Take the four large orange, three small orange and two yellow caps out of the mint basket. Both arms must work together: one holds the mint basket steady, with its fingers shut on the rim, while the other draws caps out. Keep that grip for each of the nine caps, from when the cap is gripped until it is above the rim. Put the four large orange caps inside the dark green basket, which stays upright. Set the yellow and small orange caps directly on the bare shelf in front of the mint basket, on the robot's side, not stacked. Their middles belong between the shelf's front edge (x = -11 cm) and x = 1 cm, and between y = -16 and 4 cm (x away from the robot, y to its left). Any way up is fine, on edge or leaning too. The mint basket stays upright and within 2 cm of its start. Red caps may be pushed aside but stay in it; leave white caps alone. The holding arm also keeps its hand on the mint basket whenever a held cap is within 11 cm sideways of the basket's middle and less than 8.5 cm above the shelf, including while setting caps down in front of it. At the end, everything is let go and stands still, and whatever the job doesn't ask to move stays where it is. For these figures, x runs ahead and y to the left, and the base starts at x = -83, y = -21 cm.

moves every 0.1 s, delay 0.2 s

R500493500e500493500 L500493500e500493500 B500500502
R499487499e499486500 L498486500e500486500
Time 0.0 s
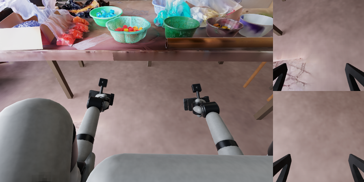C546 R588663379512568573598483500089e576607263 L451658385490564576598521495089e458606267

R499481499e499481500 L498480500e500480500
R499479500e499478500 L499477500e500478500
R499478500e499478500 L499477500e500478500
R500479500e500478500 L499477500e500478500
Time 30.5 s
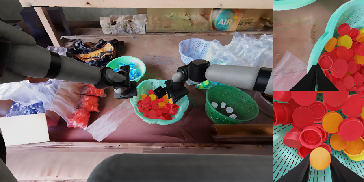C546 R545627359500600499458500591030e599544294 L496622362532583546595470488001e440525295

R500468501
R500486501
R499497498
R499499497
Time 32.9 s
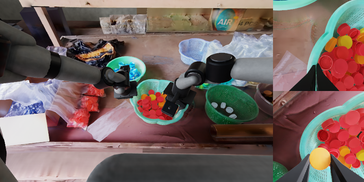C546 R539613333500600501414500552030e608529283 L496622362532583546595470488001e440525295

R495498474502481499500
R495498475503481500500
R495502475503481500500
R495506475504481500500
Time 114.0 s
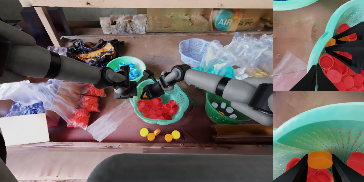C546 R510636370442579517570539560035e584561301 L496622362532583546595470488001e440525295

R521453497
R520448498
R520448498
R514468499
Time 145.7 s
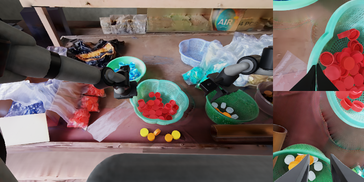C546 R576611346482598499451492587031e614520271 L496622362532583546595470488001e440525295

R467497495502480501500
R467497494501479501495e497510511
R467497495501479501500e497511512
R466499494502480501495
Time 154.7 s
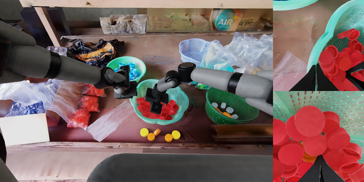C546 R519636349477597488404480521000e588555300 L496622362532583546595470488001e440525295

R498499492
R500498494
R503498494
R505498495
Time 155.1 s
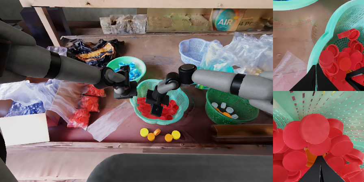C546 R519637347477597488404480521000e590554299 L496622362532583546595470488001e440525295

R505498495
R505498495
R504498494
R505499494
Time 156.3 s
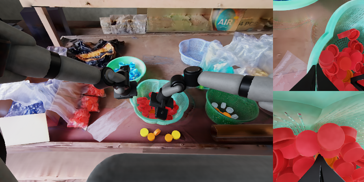C546 R523637344477597488404480522000e594553297 L496622362532583546595470488001e440525295

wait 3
R502487502500497499514
R504475504500495499507
R503476507499489498512
R502485509499484497507
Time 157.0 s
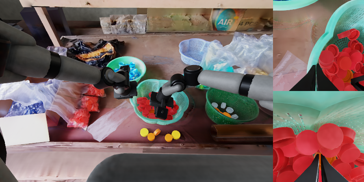C546 R523635343478597487404480519006e593552298 L496622362532583546595470488001e440525295

R499493509499483496517
R494494507499482496512
R496496508499483496518
R498495510500485496513
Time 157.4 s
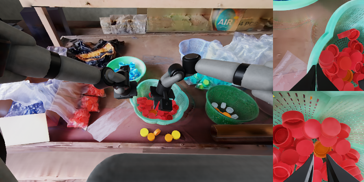C546 R524629346484597480401484499022e588549302 L496622362532583546595470488001e440525295

R499497506500489497508
R498497506500488497513
R500497507500486496512
R499496506500489497507
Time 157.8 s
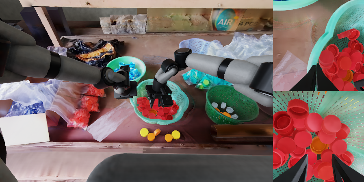C546 R522627348492597477403487480039e578549307 L496622362532583546595470488001e440525295

R497497503500495499500
R502500502
R505501502
R505501502
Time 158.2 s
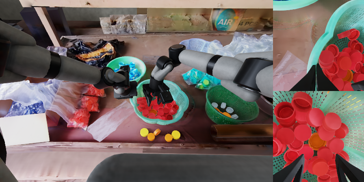C546 R520626349496597476406488468048e570549309 L496622362532583546595470488001e440525295

R504501502
R503500501
R502500500
hold
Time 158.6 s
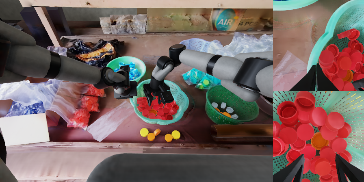C546 R522626350497597476406489468048e571549309 L496622362532583546595470488001e440525295

hold
R501500500500507499500
R501500499500515498500
R501500498500519498495
R502498500501519498495
R501499499501519499492
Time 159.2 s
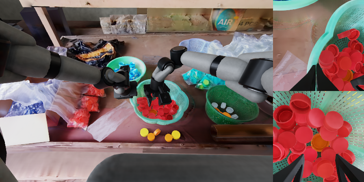C546 R522628349496597476402491480048e574548308 L496622362532583546595470488001e440525295

R500499498500520499494
R500499498500520499492
R500499499501519499495
R499499498501519500494
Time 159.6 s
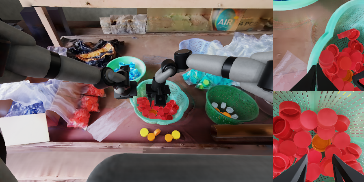C546 R522628349494598479400495507037e581546305 L496622362532583546595470488001e440525295

R500499498500519500500
R500500498500519499494
R500500498500520499500
R498500497500519499493
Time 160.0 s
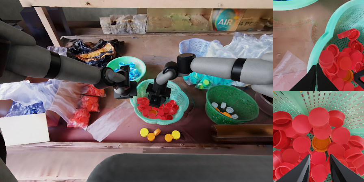C546 R523629349491598483406497533029e587544302 L496622362532583546595470488001e440525295

R499501498500519499500
R498503498500514500495
R498505497500509500500
R498506497500507500500
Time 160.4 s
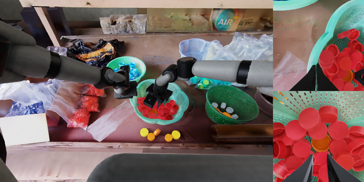C546 R523630349490599486417500556021e590543300 L496622362532583546595470488001e440525295

R497505496500506501500
R497503496499504501500
R498501496
R498499497
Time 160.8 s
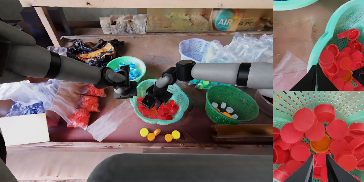C546 R523632349490599488422499562019e590544300 L496622362532583546595470488001e440525295

R498499497
R498499498
R498499498
R499499498
R499499498
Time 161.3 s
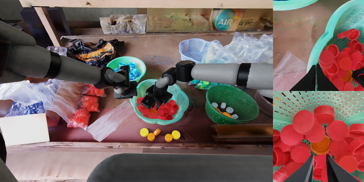C546 R523632349489599488423500563019e590544300 L496622362532583546595470488001e440525295

hold
hold
hold
R499502500
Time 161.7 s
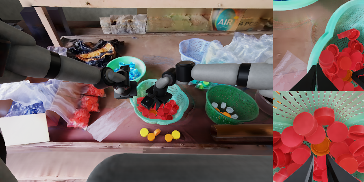C546 R523632348489599487423500563019e590544300 L496622362532583546595470488001e440525295

R499505499
R499508498
R499508498
R500508500
R500507501
R501505502
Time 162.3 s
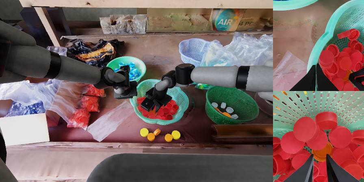C546 R522635346488598486423500564019e590545300 L496622362532583546595470488001e440525295

R500502503501500499527
R499500505501500499527
R499500504501500500516
R501500503
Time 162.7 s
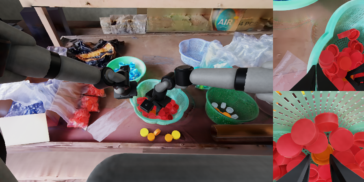C546 R522636346488598486423500564036e590546300 L496622362532583546595470488001e440525295

R501503502
R500506502
R501506502
R501506502
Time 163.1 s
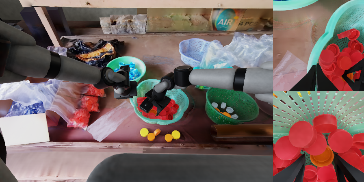C546 R521637346488598486423500564045e589547300 L496622362532583546595470488001e440525295

R501507502
R501507502
R501503501
R501501502
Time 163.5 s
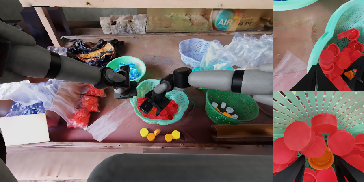C546 R521639347487598486424499565045e589548300 L496622362532583546595470488001e440525295

R501500502
R501500502
R501500502
hold
hold
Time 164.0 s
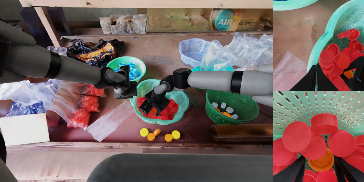C546 R521639347488598487424499565045e589548300 L496622362532583546595470488001e440525295

hold
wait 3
R500499500500499500495
R500499500500499500495
R500499500500500499492
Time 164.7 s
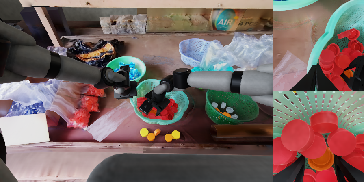C546 R521640347488598487423499564044e588548300 L496622362532583546595470488001e440525295

R500499499500500500492
R500499499500500500492
R500499500500500500492
R500499500500500500495
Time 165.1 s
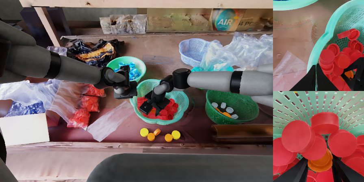C546 R521640347488598487423499564035e588548300 L496622362532583546595470488001e440525295

R500498500500500500495
R502485502500500500506
R503471504
R503455503
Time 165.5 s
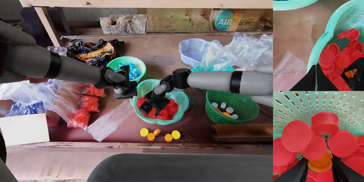C546 R521640347489598487423499564035e589548300 L496622362532583546595470488001e440525295

R502447505
R504443506
R504444506
R503466503
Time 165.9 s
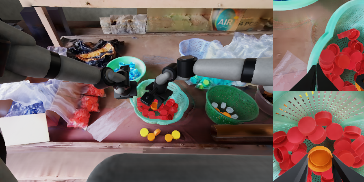C546 R522624348489598486422500563035e591540299 L496622362532583546595470488001e440525295

R501487501
R500500497
R500501496
R500499497
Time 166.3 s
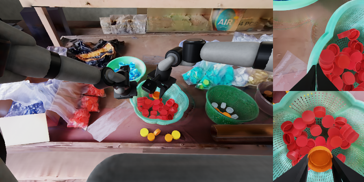C546 R523612350489599488422499563035e593533298 L496622362532583546595470488001e440525295

R500499498
hold
hold
hold
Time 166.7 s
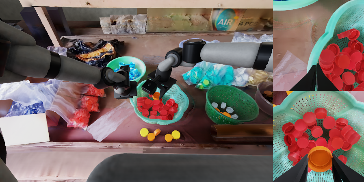C546 R523612349489599487423499563035e594533297 L496622362532583546595470488001e440525295

R515499499
R530498499
R540498500501501499500
R527498501
R524497500
R528496501
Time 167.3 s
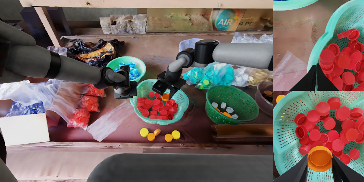C546 R534612348490599487424501565035e599531294 L496622362532583546595470488001e440525295

R537496502
R528496503
R526496504
R531496504
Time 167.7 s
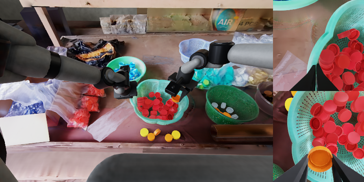C546 R545612347490598486423501564035e603529289 L496622362532583546595470488001e440525295

R538496503502500500500
R531497504
R528497504
R531497504
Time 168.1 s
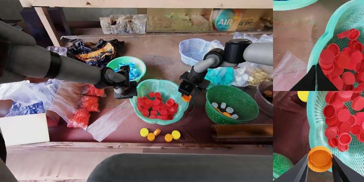C546 R557611347490599487423501564035e607526284 L496622362532583546595470488001e440525295

R539498503
R533499503
R530498502502500499500
R532497502
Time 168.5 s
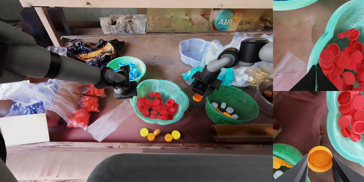C546 R568611347489599487423500564035e609525281 L496622362532583546595470488001e440525295

R539497503
R532499503
R529499501
R532498501
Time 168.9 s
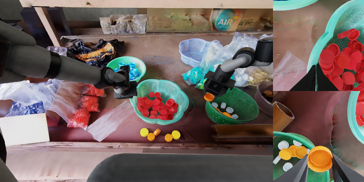C546 R580610347489599488423500564035e611524278 L496622362532583546595470488001e440525295

R538498502502500499500
R531499501
R524499500
R521498502
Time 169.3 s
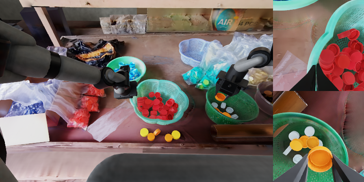C546 R592610347490599489423499564035e613525276 L496622362532583546595470488001e440525295

R520498502e504505499
R516499501e503505498
R515501498
R512501497
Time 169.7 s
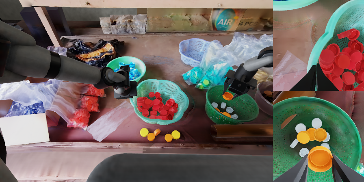C546 R599609348489599490424498565035e614526276 L496622362532583546595470488001e440525295

R513499500
R511497501
R512499501
R510500500
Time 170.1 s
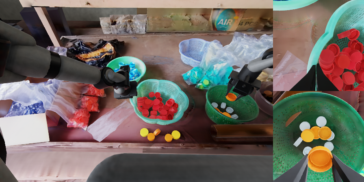C546 R602609347489599489423498564035e614526275 L496622362532583546595470488001e440525295

R508499500
R505498500
R503498500
R503499501
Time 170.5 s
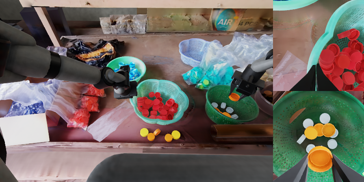C546 R605609347489599489424499564035e614527275 L496622362532583546595470488001e440525295

R503499501
R503499501
R502499500
hold
hold
